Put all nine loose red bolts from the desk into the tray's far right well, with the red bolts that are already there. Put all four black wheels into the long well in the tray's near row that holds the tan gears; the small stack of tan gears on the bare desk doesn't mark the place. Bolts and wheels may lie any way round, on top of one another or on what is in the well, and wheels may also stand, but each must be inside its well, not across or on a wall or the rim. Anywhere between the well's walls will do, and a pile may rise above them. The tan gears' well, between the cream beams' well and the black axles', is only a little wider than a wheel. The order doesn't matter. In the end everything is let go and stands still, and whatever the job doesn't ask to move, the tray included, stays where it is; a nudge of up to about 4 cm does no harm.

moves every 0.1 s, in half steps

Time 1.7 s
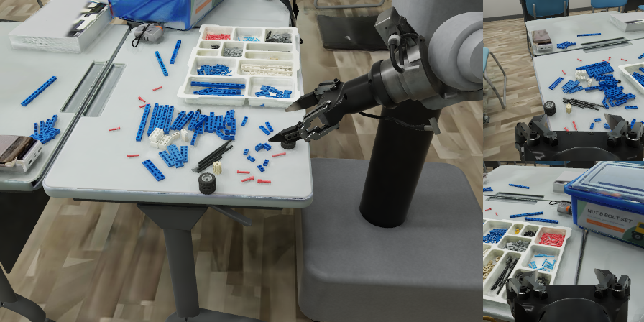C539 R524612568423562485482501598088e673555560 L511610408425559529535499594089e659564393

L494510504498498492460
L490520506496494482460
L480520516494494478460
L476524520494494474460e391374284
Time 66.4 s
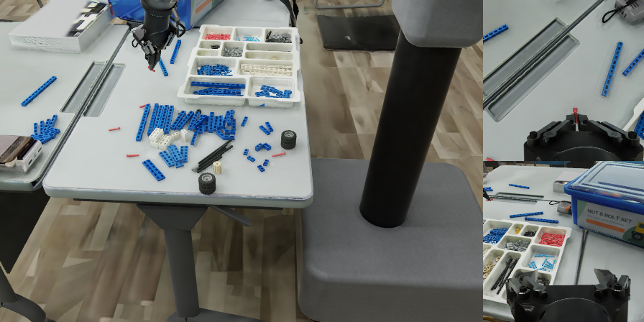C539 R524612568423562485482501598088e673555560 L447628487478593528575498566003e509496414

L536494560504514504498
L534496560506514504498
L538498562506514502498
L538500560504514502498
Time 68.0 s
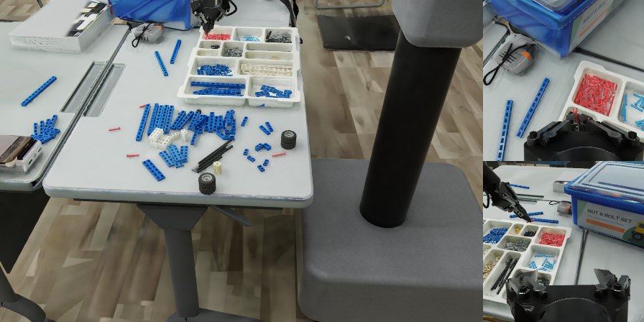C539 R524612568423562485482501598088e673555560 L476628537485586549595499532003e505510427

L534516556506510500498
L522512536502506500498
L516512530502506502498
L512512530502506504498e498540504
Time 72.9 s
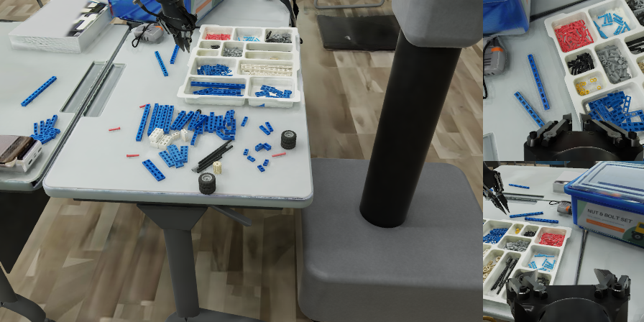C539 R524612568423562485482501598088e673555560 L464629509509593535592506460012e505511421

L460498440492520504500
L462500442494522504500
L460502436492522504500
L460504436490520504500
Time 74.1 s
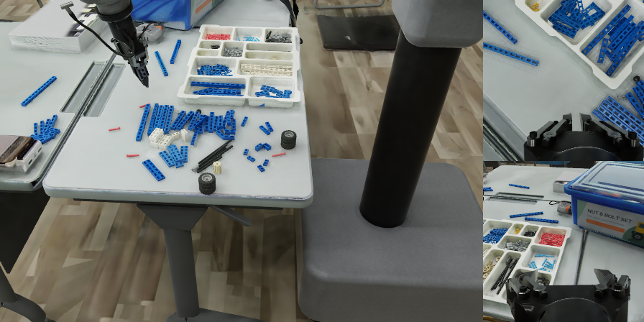C539 R524612568423562485482501598088e673555560 L445632474514598513564501423012e504520422

L482508474498510502500
L484506480498508502500
L488508484498506502500
L492510488498506502500
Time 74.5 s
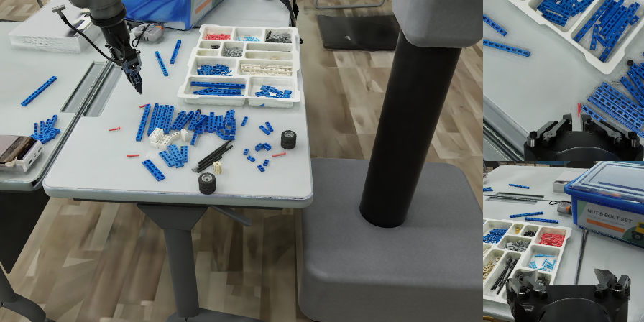C539 R524612568423562485482501598088e673555560 L442633470514598511559501419012e504522423

L492510488498506500500
L494508490
L494506490498504502500
L494506490
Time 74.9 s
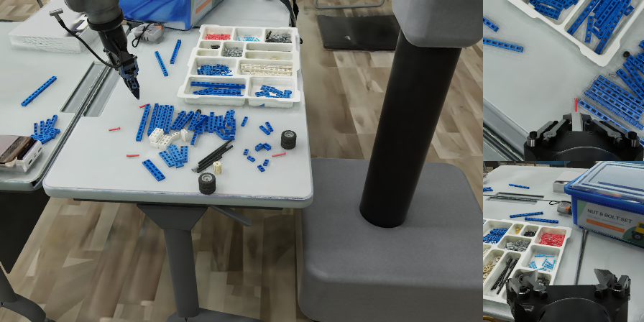C539 R524612568423562485482501598088e673555560 L441635468514599509556500417012e504524424

L494506492498504500500
L494506492
L496504496e500510494
Le500506490
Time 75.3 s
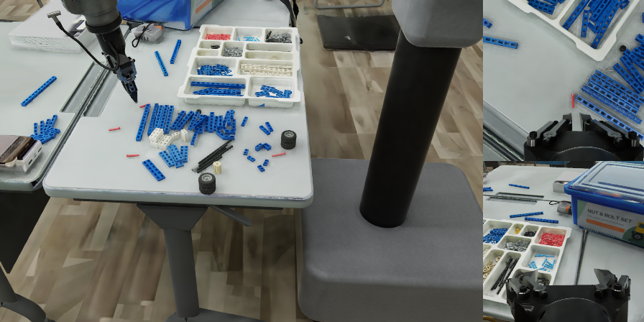C539 R524612568423562485482501598088e673555560 L440636466514599507554498416012e504526425

L500500504
hold
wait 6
L504504502
L506508504
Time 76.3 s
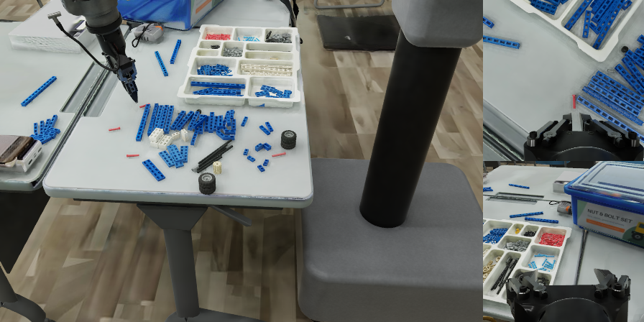C539 R524612568423562485482501598088e673555560 L440636466513599508555499416012e504527425

L508510506500500500500
L510510504500498502500
L508506502
L506504500
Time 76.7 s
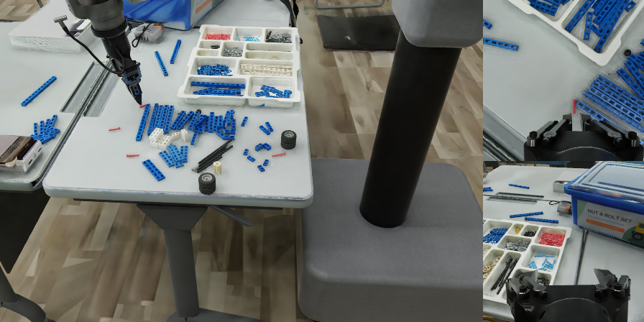C539 R524612568423562485482501598088e673555560 L442639467513599508556500417012e504526423

L502506504
L504508504
L506512502500500500500
L506512502
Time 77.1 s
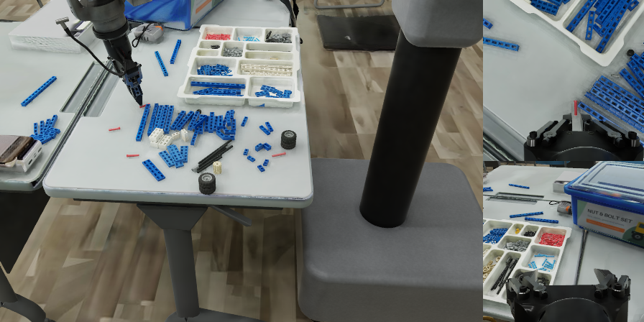C539 R524612568423562485482501598088e673555560 L442640468512599509556500417012e504527423

L504512500
L502510498
L500508498
L500506500e502514500
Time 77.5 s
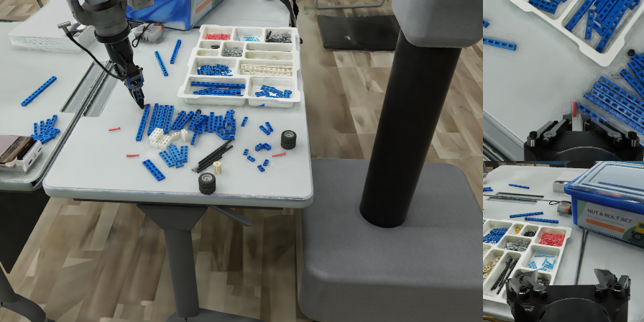C539 R524612568423562485482501598088e673555560 L442642468512599508556500417012e505528423

L500506500e502516500
L500500500
L500500500
hold
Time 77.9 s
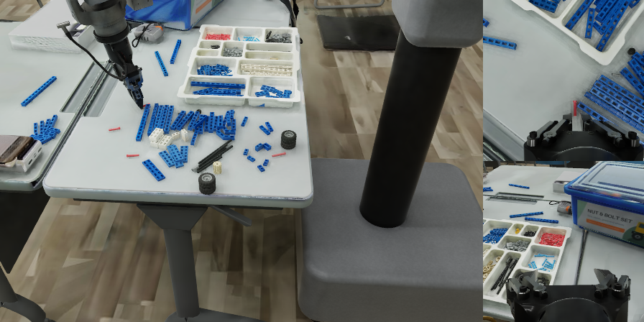C539 R524612568423562485482501598088e673555560 L442642468512599508556500417012e505529423

hold
L502502502500500500488
L502504502500500500488
L502502502500502500495
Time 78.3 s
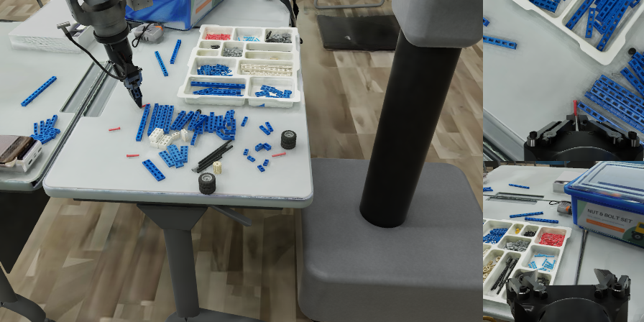C539 R524612568423562485482501598088e673555560 L442642468512599508556500417003e505529423

L502502500
L502492500
L502480500
L500460502
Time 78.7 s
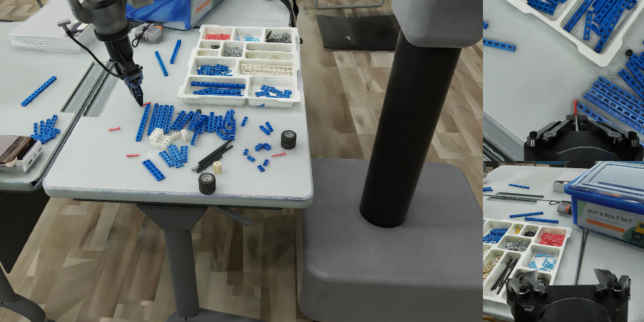C539 R524612568423562485482501598088e673555560 L442640467513599508555500417003e505527422

L498444504
L502446514
L506456520
L506476516
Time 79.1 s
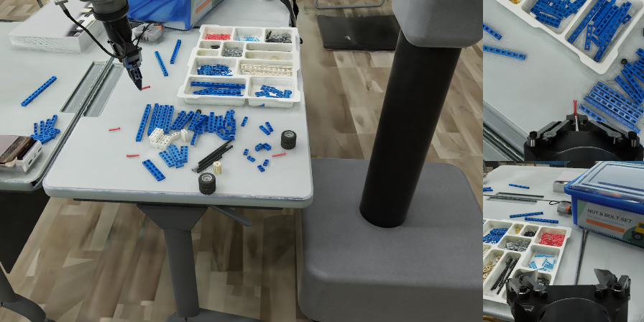C539 R524612568423562485482501598088e673555560 L443631470512599508555500417003e505522420

L502490506
hold
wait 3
L486502500496500506514
L474508500492500512512
